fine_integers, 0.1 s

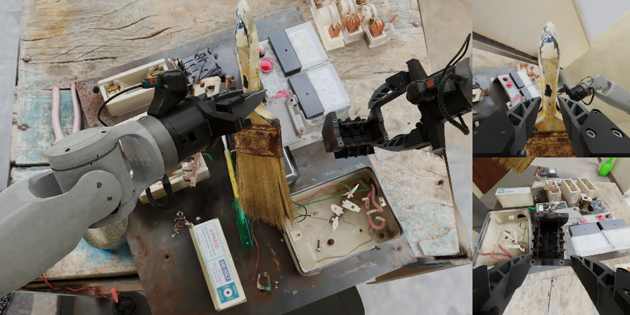R 348 -353 120, 13 65 -75, 98 -18 1, 64. L 416 -144 270, 28 -89 -38, -55 -47 70, 28. Camera 149 -19 946, 27 -10 -96, -35 -94 0
34833,-35323,12021,-19870,-16564,-7525,6362,41611,-14371,26965,19722,-4188,6652,2780

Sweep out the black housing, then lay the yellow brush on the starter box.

34844,-35340,12023,-19859,-16576,-7514,2254,41673,-16999,27785,18624,-4544,6705,0
